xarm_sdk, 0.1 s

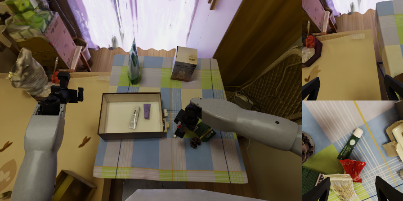R 426 -131 80, -6 4 -100, 52 85 0, 61. L 563 444 215, 78 8 -62, -1 -99 -15, 89. Base. Head 0 62. Camera 159 61 860, 47 -2 -88, 1 -100 2
right.set_servo_cartesian([426.4, -131.1, 80.1, 179.9, -3.9, 148.4])
right.set_gripper_position(576)
left.set_servo_cartesian([563.3, 443.5, 214.6, -166.7, -50.6, -11.1])
left.set_gripper_position(843)
base.move(0.0, 0.0, 0.0)
head.move(0.0, 62.1)

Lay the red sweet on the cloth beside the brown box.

right.set_servo_cartesian([426.0, -131.0, 76.9, 180.0, -3.9, 148.4])
right.set_gripper_position(590)
left.set_gripper_position(836)
